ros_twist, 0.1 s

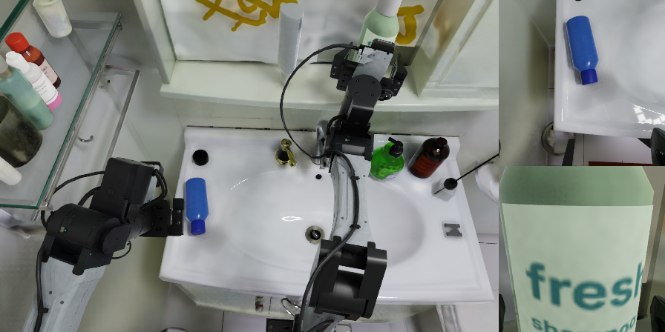R 493 -412 432, 85 -51 13, -52 -86 0, 97. L 258 87 319, 48 -10 -87, -20 -98 0, 98. Camera -33 -81 940, 50 -5 -86, -15 -99 -4

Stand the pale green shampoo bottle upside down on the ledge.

right_twist: {linear: {x: 0.025, y: -0.014, z: 0.003}, angular: {x: 0.00, y: 0.00, z: 0.00}}
right_gripper: {position: 0.098}
left_twist: {linear: {x: 0.000, y: 0.000, z: 0.000}, angular: {x: 0.00, y: 0.00, z: 0.00}}
left_gripper: {position: 0.098}
